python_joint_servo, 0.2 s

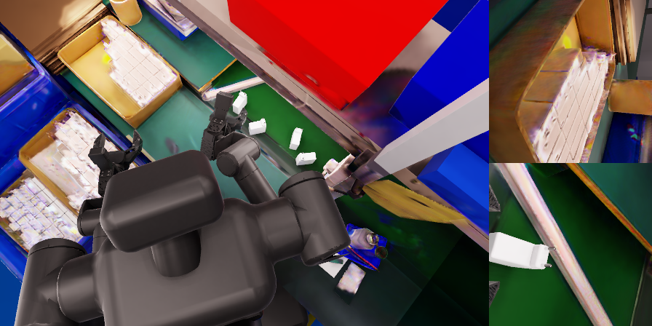R joints 7 -1 19 -117 -38 36 -69, 441 -183 88, 65 -40 -65, -54 -84 -2, 59. L joints 19 15 -5 -106 12 8 -2, 474 222 80, 95 -16 -28, -16 -99 2, 108. Camera 2 -98 1056, 24 -7 -97, -26 -97 0
right.servo_j([0.119, -0.021, 0.332, -2.039, -0.662, 0.622, -1.209])
right.gripper.move(0.059)
left.servo_j([0.331, 0.256, -0.084, -1.851, 0.206, 0.139, -0.030])
left.gripper.move(0.108)

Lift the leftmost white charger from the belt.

right.servo_j([0.072, -0.038, 0.347, -1.938, -0.678, 0.554, -1.224])
right.gripper.move(0.058)
